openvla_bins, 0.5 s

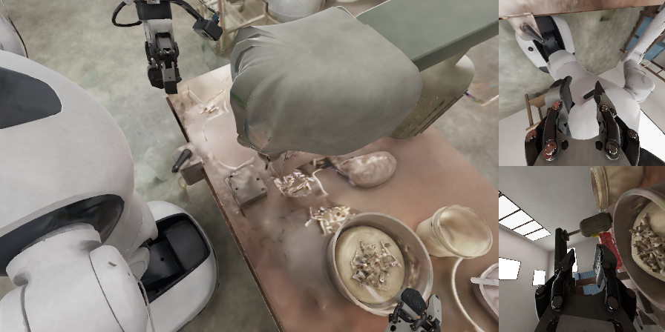R 353 265 515, 63 -68 37, -28 25 93, 35. L -159 -158 506, 3 86 51, 48 43 -76, 35. Camera 771, 0 -43 -90

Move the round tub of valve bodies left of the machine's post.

137 127 133 151 92 184 72 135 181 143 112 72 116 72
